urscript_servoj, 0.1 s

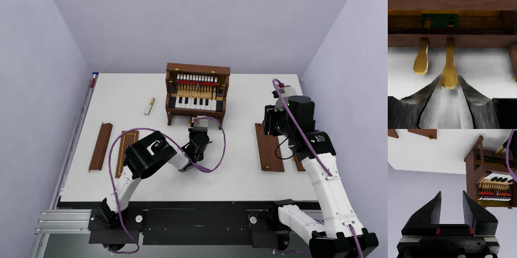R joints 9 58 65 -43 -2 0, 288 -252 276, 80 15 -59, -18 98 0, 36. L joints -53 128 58 57 -47 -9, 406 -12 45, 99 -7 -15, -7 -100 0, 18. Camera -159 19 971, 51 -1 -86, 1 -100 1
servoj([0.1637, 1.0127, 1.1385, -0.7503, -0.0265, 0.0031]) # right
rq_move(157) # right
servoj([-0.9179, 2.2343, 1.0037, 0.9991, -0.8208, -0.1606]) # left
rq_move(206) # left

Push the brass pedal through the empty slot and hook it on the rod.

rq_move(155) # right
servoj([-0.9047, 2.2087, 1.0259, 0.9098, -0.7938, -0.1881]) # left
rq_move(255) # left
